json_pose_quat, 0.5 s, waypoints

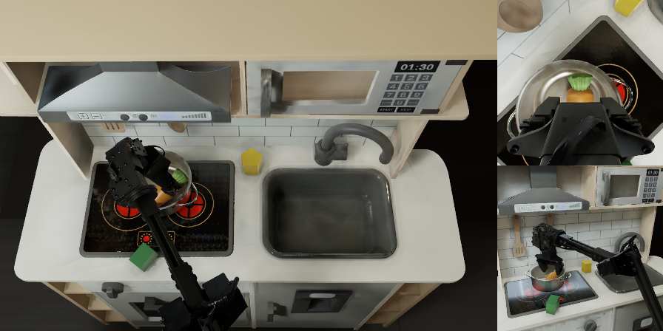R 406 147 60, 19 -25 -95, -74 -67 3, 44. Camera 0 2 869, 46 -1 -89, -6 -100 -2
{"arm": {"position": [0.406, 0.147, 0.060], "rotation": [0.075, 0.903, -0.399, 0.138], "gripper": 0.044}}

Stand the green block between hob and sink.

{"arm": {"position": [0.350, 0.168, 0.095], "rotation": [0.069, 0.920, -0.357, 0.148], "gripper": 0.050}}
